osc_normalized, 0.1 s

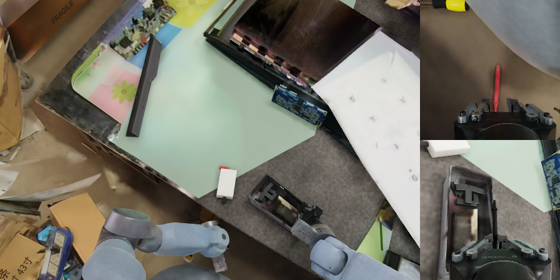R 481 -18 371, 50 37 -78, 86 -10 50, 9. L 243 137 68, 4 -5 -100, -74 66 -6, 30. Camera 100 73 1669, 29 19 -94, 56 -83 0

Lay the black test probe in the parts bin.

[0.005, 0.008, 0.008, 0.000, 0.000, 0.000, 1.00, 0.000, 0.000, 0.000, 0.000, 0.000, 0.000, 0.43]
